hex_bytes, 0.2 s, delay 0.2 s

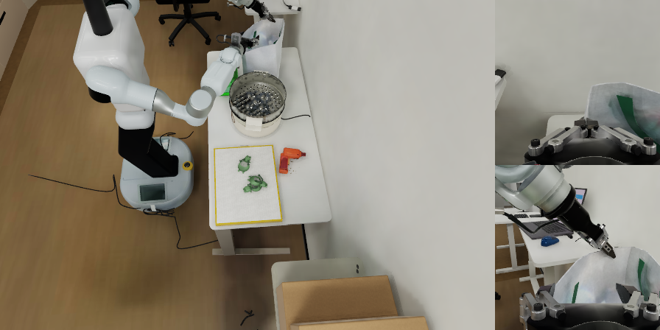R 19 1087 1323, 33 26 90, 94 0 -35, 84. L 148 1114 1460, 73 68 7, 6 4 -100, 3. Camera 1415, 0 89 45, 100 0 0

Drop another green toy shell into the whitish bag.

7428D855C8167287EB302800800800800800800FFF
